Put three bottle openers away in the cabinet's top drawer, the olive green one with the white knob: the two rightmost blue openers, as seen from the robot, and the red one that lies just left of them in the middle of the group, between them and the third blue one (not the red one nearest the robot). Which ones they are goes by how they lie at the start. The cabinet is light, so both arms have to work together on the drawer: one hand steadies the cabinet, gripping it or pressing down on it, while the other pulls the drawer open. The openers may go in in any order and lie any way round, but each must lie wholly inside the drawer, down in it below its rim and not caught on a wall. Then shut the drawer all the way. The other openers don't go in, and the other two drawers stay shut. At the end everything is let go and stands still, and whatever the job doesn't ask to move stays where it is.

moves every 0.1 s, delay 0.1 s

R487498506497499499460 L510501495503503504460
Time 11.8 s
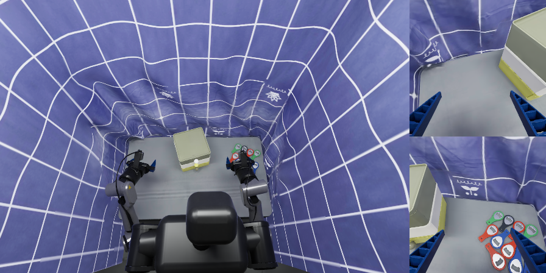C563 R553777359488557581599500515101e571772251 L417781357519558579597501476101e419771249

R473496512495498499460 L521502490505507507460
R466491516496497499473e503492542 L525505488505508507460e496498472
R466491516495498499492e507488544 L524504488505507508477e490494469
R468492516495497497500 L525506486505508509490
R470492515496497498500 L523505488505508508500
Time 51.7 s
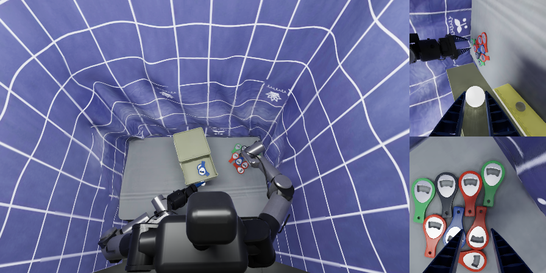C563 R583824372516596523583499444041e590732299 L502795323576539552461592489027e399759244

R502509499500506501500
R501508499500505501500
R502507500500505500500
R501507500500505501500
R502507500500505501500
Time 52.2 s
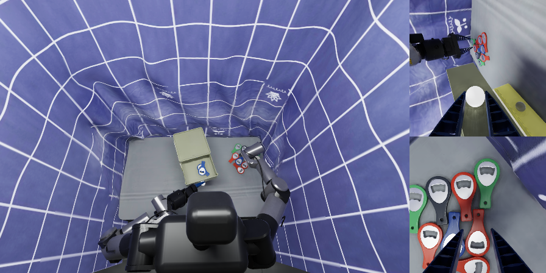C563 R585828372518596521577500437041e587738298 L502795323576539552461592489027e399759244

R502505500500504500500
R500503499
R499502499
hold
hold
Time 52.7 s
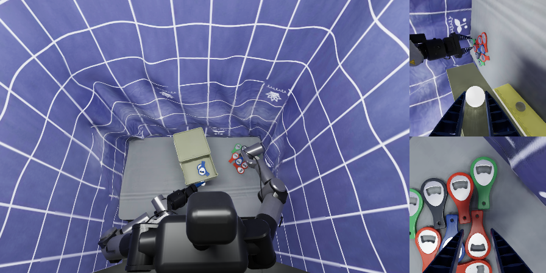C563 R585829372518596521575500433041e584740298 L502795323576539552461592489027e399759244

hold
R499510500
R499520500
R499519499
R500512499e489511498
R500506501e491510497
R497507498
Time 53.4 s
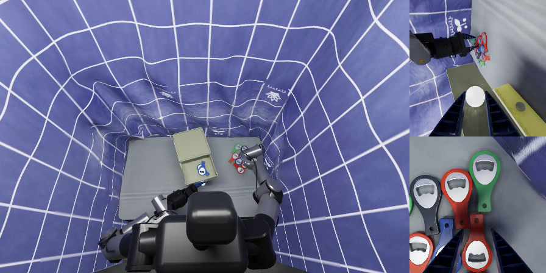C563 R585836372519596521575499434041e580743299 L502795323576539552461592489027e399759244

R499503499500500500460
R500501500500500500460
R499500500500500500474
R499500500500500500477
R499500500500499500477
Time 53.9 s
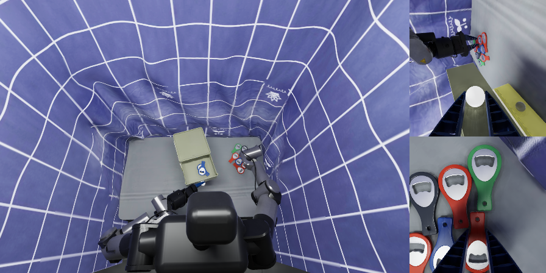C563 R585837372519596521575500433024e579744298 L502795323576539552461592489027e399759244

R499500500500499500477
R500493500
R500487500
R495469499
R489454497e517500490
R492468501e508503493
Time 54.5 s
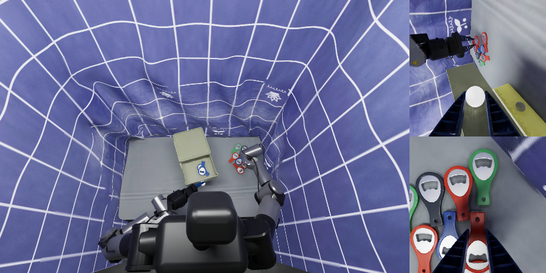C563 R583829371519596520575499434024e582743297 L502795323576539552461592489027e399759244

R497491502
R500501498
hold
hold
hold
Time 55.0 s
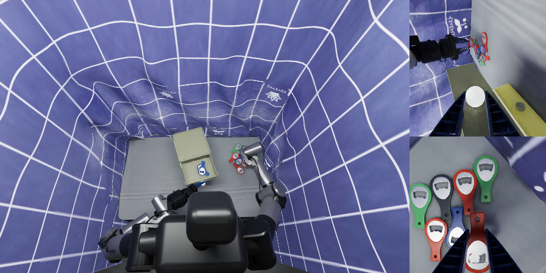C563 R582824371519596521575500434024e585744295 L502795323576539552461592489027e399759244

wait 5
R484483496500493500490
R469466492500486500490
R461458492501482501490
R463459490501482500490
R464459491501483500490e516471508
R464458492501482499490
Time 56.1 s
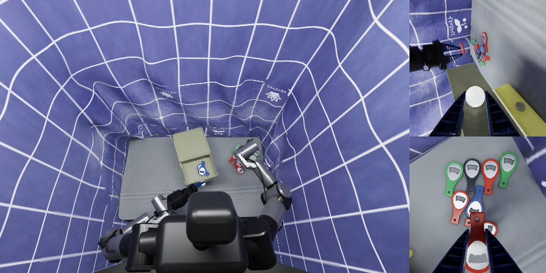C563 R566807366512596524589501455024e590739295 L502795323576539552461592489027e399759244

R464457493501482499490
R463457492501483499490
R461461492501483499490
R459465491502483498490
R462474492502484499490
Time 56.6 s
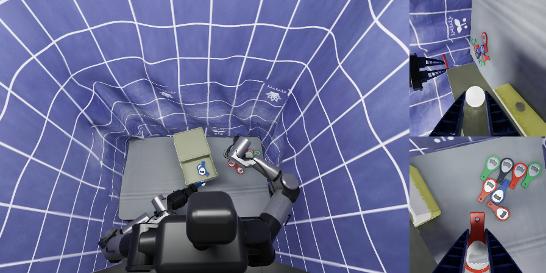C563 R546787361503596526599501485024e592722301 L502795323576539552461592489027e399759244

R466481493502486499490
R470487492500488500490
R468490492500487500490
R466492492501486500490e486484510
R466494491500487500490e486482510
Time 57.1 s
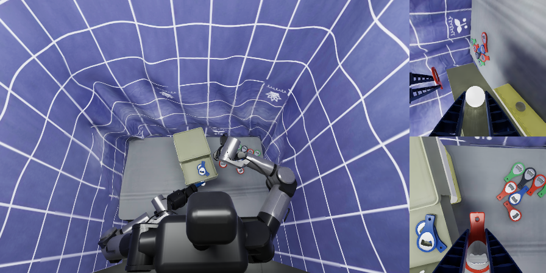C563 R530779356497596527600500509024e587715307 L502795323576539552461592489027e399759244

R468494492501487499490
R465496492501485500490
R470498492500487500490
R471499492500487500490e484486507
R467499491500485500490e482483508
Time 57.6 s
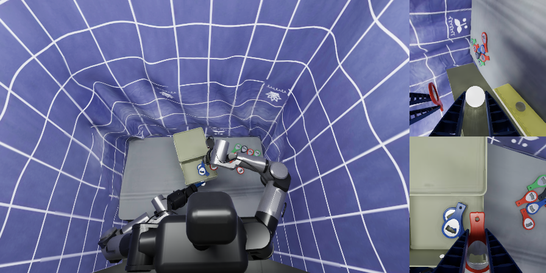C563 R514777352490596526594500533024e579711311 L502795323576539552461592489027e399759244

R476498495501489499490
R483512497500494500490
R486526497500495500490
R488529495499496500490e490505503
R493526496e493503502
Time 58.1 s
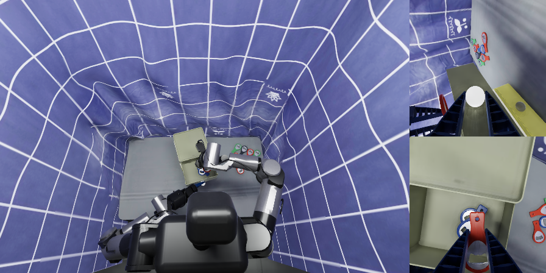C563 R503783349486596525588500548024e573710313 L502795323576539552461592489027e399759244

R499521500
R500518500
R500516499
R500513500
R500510500
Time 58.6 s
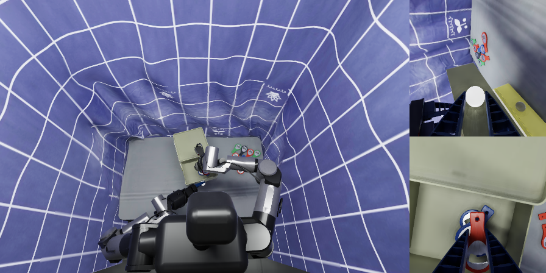C563 R502792349486596524587500549024e572713313 L502795323576539552461592489027e399759244

R499508500
R499508500
R499508500
R500508500
R499507499
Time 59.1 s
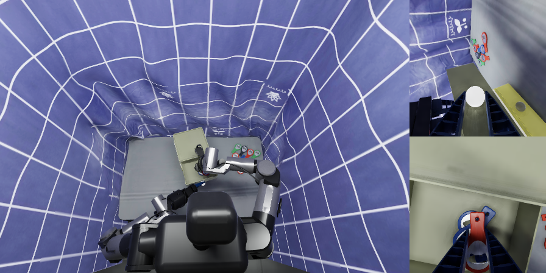C563 R502796349486596524587501549024e571715313 L502795323576539552461592489027e399759244

R499504499
R499502500
hold
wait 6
R500500500500500500514
R500500500500500500510
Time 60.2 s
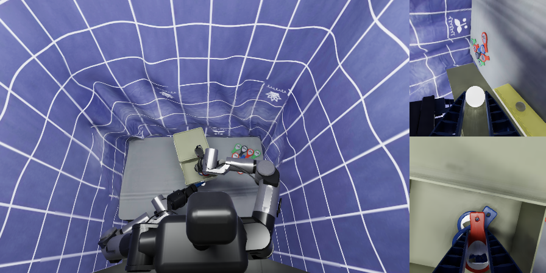C563 R502797349486596524587500549025e571715313 L502795323576539552461592489027e399759244

R500500500500500500508
hold
hold
hold
R500476500
R500452500
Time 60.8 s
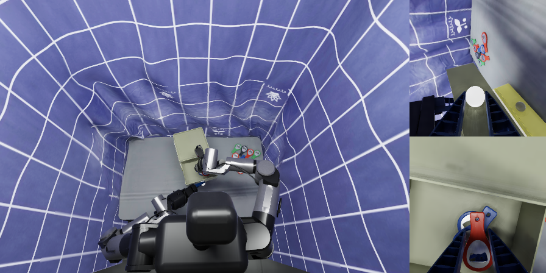C563 R502796348487596523588501548033e571714313 L502795323576539552461592489027e399759244

R494447519503500501500
R491457534504500501500
R491477538504500502500
R489491537504500503500
R491499535503501502500
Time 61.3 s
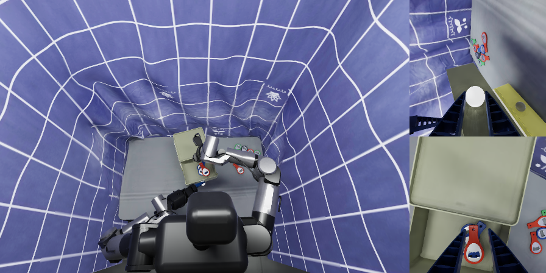C563 R499778361485595527587500549033e568706315 L502795323576539552461592489027e399759244

R493498524503501501500e488495502
R493497524504500502500e489495502
R492498531504500502500
R493499533504501503500
R493499523503501502500
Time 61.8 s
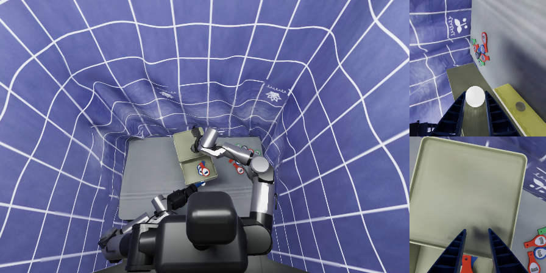C563 R496778376482592533587500549033e561707316 L502795323576539552461592489027e399759244

R495505516502500501500
R495509512502500501500
R498511510
R498510507
R498508506501500501500
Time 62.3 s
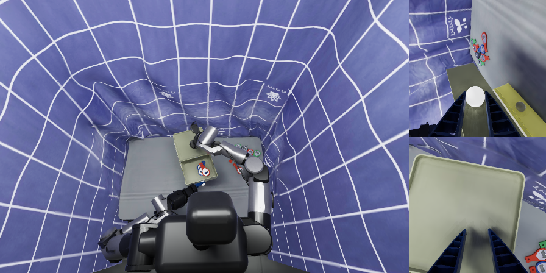C563 R493781384480591537588500548033e556709316 L502795323576539552461592489027e399759244

R498506505
R500506504
R499505504
R499505503
R499505503
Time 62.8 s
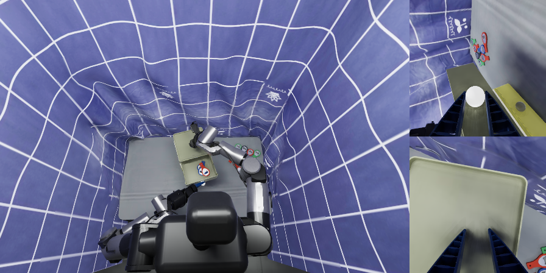C563 R493784386479590538587500549033e553711316 L502795323576539552461592489027e399759244

R499504502
R499502501
hold
R500501498
R500501498
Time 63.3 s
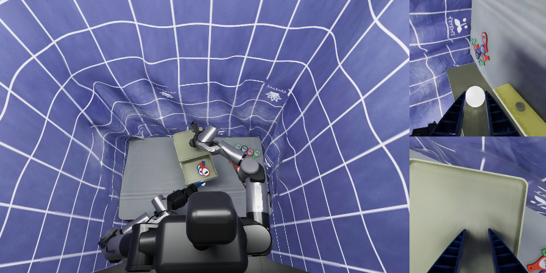C563 R492785388479590538588500548033e552712316 L502795323576538552461592489027e399759244

R500502498
R500502498
R500501498
R500501498
R500502499
R500502499
R500501498
R501501498
R501502498
R501502499
R501501499
R501503499 L499500505
R501505499 L498500510500498500490
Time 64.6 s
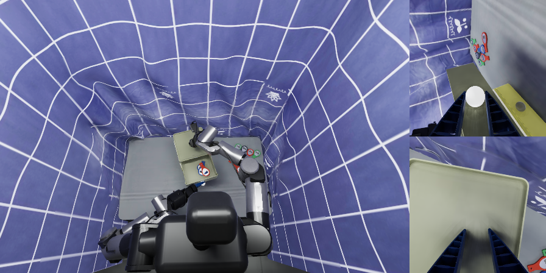C563 R492785388479590538587500549033e552712316 L502795323576538552461592489027e399759245

R501505498 L494500522502496501490
R501504498 L491500532502495501490
R501504498 L490500532502495501490
R501504497 L491499532502495500490
R502504497 L490499534502495500490
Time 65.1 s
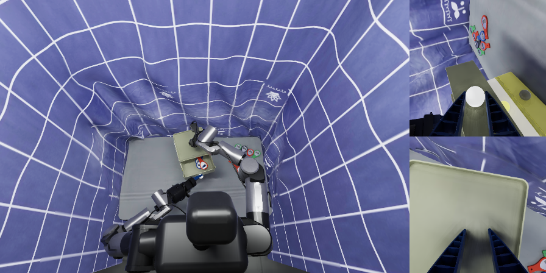C563 R492785388479590538587500548033e552712316 L499795336572538558461591489027e401760249

R502504497 L491499532502495501490
R502504497 L492499528502495501490
R502504497 L493499525502496500490
R502504497 L494499521502497500490
R501504498 L496499517501497500490
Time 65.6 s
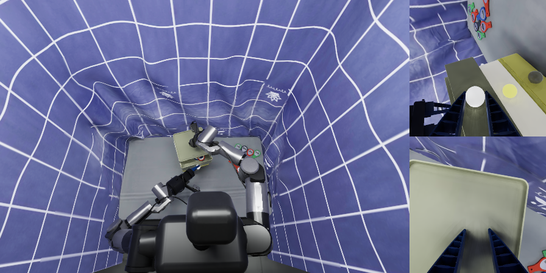C563 R492785388479590538587500549033e552712316 L495795350567537565461591489027e404762255

R501504498 L497499514
R501504498 L498499510501499500490
R501504498 L499499508
R501504498 L499499507
R501504498 L499499506500499500490
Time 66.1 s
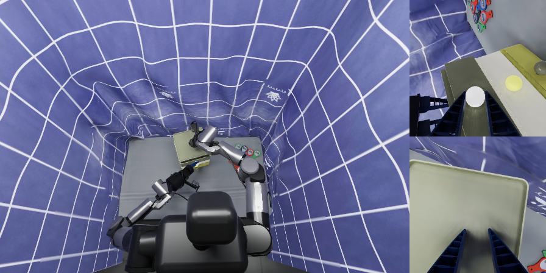C563 R492785388479590538587500549033e552712316 L493795356565536567461591489027e405762258

R501504498 L499499505
R501504498 L499499506
R501504498 L499499506
R501504498 L500499505
R501504498 L500499502
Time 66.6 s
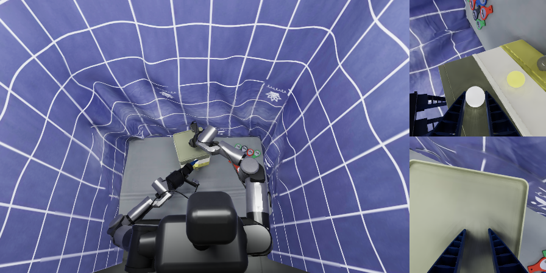C563 R492785388479590538587500549033e552712316 L492795358564536568460591489027e405762260

R501504498
R501504498
R501504498
R501504498
R501504497
R501504497
R501504498
R501504498
R501504498
R501504497
R501504497
R501504498
R501504498 L501500501501500499519
R501504497 L500500501501500499519
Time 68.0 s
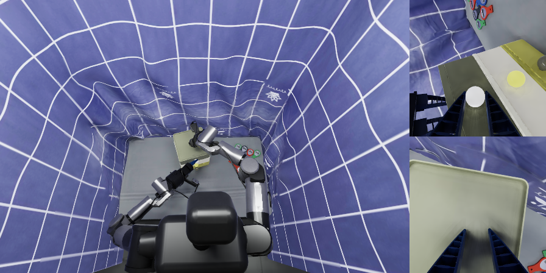C563 R492785388479590538587500548033e552712316 L492795359564536568461591489028e405762260

R501504497 L501499500500500500516
R501504497 L503497499
R501504497 L503496499
R501504497 L503496500
R501504497 L503496500
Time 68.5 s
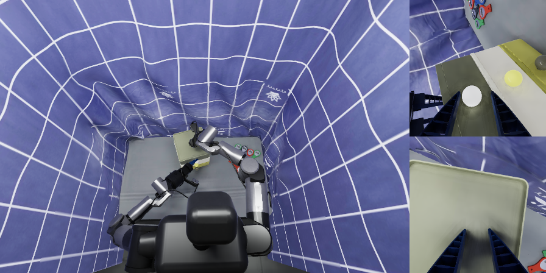C563 R492785388479590539588500548033e552712316 L491796359564537568461591488045e405762260

R503492495 L497492492
R504481493 L492488486
R502482498 L493492489
R499476501 L492481481
R500471498 L488467469
R499476501 L492476479
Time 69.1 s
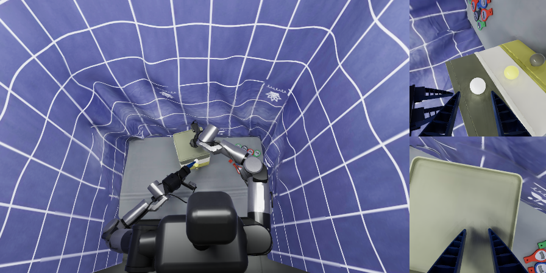C563 R494779385480591536588500548033e555709316 L487789351564537568461591488045e400759255

R498488502 L498492493
R499495501 L501498499
R499495502 L501497500
R499495502 L501497500
R499495502 L501497500
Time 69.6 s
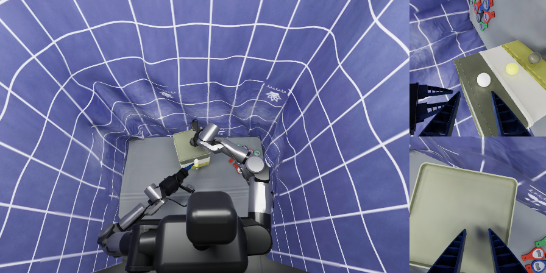C563 R494776385480591537587500549033e556707316 L485786348564537568461591488045e397757250

R499495502 L502497500
R499495502 L502497500
R498495502 L502497500
R498496502 L502496499
R499498501 L502496499
L501497500
R499499500
R499499500 L501498500
R499498501 L501498500
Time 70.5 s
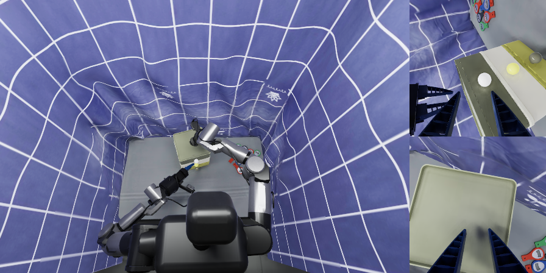C563 R494775385479590537587500549033e556706316 L486786348564536568461591488045e397757250

R499498501 L501498500
R500499501
R499499501
R499498501
R499498501
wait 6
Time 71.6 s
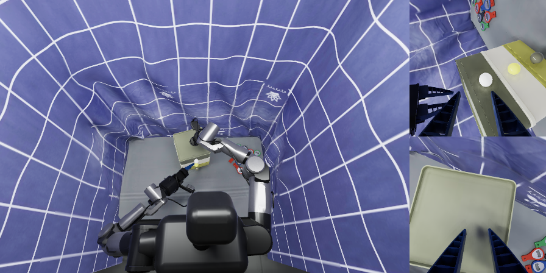C563 R494775385479590538588500548033e556706316 L486785348564536568461591489045e397757250

hold
hold
hold
hold
hold
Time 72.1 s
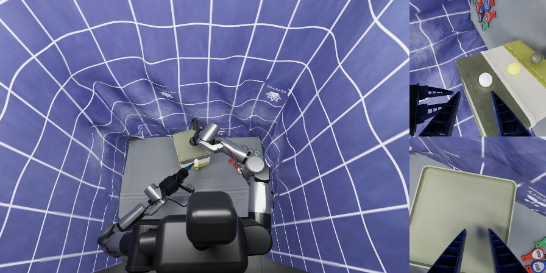C563 R494775385479590538587500548033e556706316 L486785348564536568461591489045e397757250

hold
hold
hold
hold
hold
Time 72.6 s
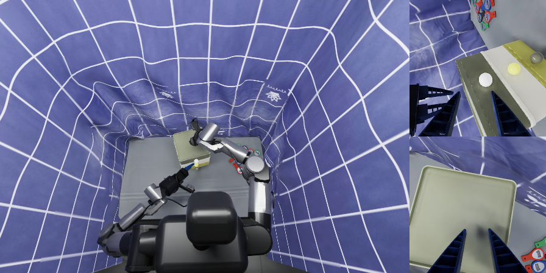C563 R494775385479590538587500548033e556706316 L486785348564536568461591489045e397757250

done
